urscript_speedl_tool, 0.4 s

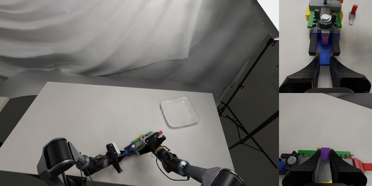R 58 803 333, -44 54 72, 85 -1 53, 15. L -66 886 268, 69 58 43, 52 0 -85, 18. Camera 919, 2 77 64, 100 -3 0

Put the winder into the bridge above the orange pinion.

speedl(in_tool([-0.006, 0.001, 0.003, 0.01, 0.00, -0.01]), a=5) # right
rq_move(255) # right
speedl(in_tool([0.000, 0.000, 0.000, 0.00, 0.00, 0.00]), a=5) # left
rq_move(246) # left
